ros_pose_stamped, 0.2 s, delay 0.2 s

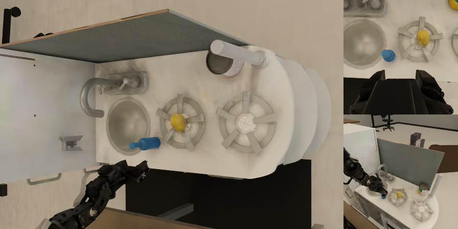R 224 20 132, 41 3 -91, 4 -100 -2, 56. Camera 354 -496 748, -1 56 -83, 0 -83 -56
pose: {position: {x: 0.2244, y: 0.0197, z: 0.1320}, orientation: {x: -0.977, y: -0.020, z: -0.212, w: 0.012}}
gripper: {position: 0.0560}

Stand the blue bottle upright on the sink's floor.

pose: {position: {x: 0.2259, y: 0.0412, z: 0.1339}, orientation: {x: -0.940, y: -0.075, z: -0.330, w: 0.031}}
